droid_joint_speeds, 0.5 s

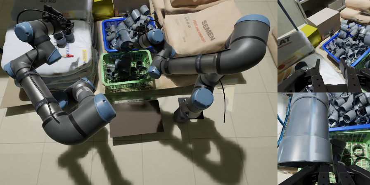R joints -26 -92 -129 -15 79 55, 396 -9 382, 41 43 -81, 19 -90 -38, 11. L joints -52 -46 -135 -50 46 58, 429 355 573, 78 -27 -57, -47 -85 -24, 42. Camera -282 -25 1256, 36 -2 -93, -2 -100 1

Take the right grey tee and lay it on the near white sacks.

[-0.58, -0.67, 0.42, 0.97, 1.30, 0.02, 1.00, -0.36, -0.82, -0.32, 1.66, -0.44, 0.18, 0.52]
